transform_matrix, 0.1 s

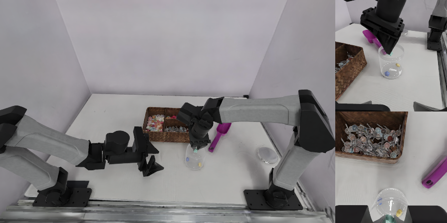R 170 -119 99, 39 4 -92, 9 -100 0, 13. L 112 38 99, 28 -90 -33, -96 -29 -1, 73. Camera -250 2 678, 75 0 -66, 1 -100 1
right matrix: 0.918 0.091 0.387 0.170 0.084 -0.996 0.036 -0.119 0.388 0.000 -0.922 0.099; gripper: 0.013
left matrix: 0.090 -0.956 0.279 0.112 -0.317 -0.293 -0.902 0.038 0.944 -0.007 -0.329 0.099; gripper: 0.073

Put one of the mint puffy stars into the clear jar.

right matrix: 0.925 0.089 0.370 0.170 0.099 -0.995 -0.007 -0.124 0.368 0.043 -0.929 0.068; gripper: 0.027
left matrix: 0.090 -0.956 0.279 0.112 -0.317 -0.293 -0.902 0.038 0.944 -0.008 -0.329 0.099
